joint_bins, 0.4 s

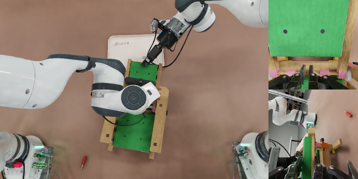R joints 7 31 28 -109 58 105 -56, 339 -24 212, -67 67 -32, 38 -7 -92, 26. L joints -54 11 -21 -131 27 144 -84, 175 7 132, 21 -4 -98, -20 -98 0, 8. Camera -82 7 1034, 35 2 -94, -1 -100 -2

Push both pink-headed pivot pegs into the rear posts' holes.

128 128 128 128 128 128 128 1 129 128 127 128 128 128 128 25
